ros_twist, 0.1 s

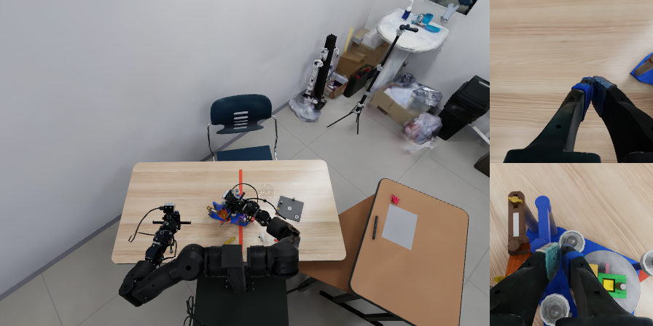R 349 75 123, 40 66 -63, 85 -52 -1, 0. L 266 294 217, 77 -2 -63, -2 -100 0, 0. Camera -172 -30 1359, 53 0 -85, -1 -100 -1

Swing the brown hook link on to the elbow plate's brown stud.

right_twist: {linear: {x: -0.015, y: 0.001, z: -0.002}, angular: {x: 0.00, y: 0.00, z: 0.00}}
right_gripper: {position: 0.000}
left_twist: {linear: {x: 0.000, y: 0.000, z: 0.000}, angular: {x: 0.00, y: 0.00, z: 0.00}}
left_gripper: {position: 0.000}
